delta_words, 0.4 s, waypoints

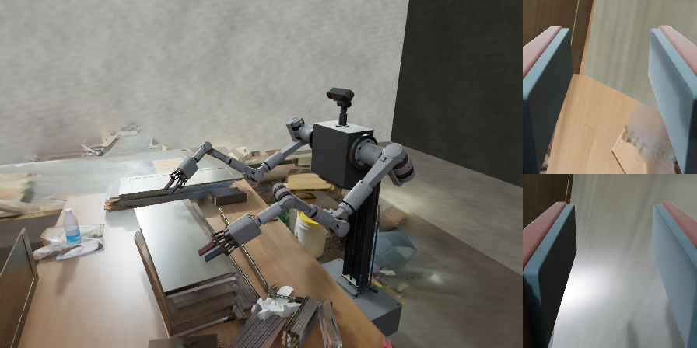R -441 634 1511, -50 49 -72, 31 87 38, 30. L -180 625 951, -85 50 -19, 40 83 40, 31. Base. Head 0 35. Camera 949, 0 34 94, 100 0 0

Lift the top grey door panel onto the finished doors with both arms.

R left 37 down 19 near 67 tipaway 3 cw 7 tipright 1 close 1 L left 49 down 17 near 4 tipnear 12 ccw 2 tipright 6 close 1 B500500500 E500500
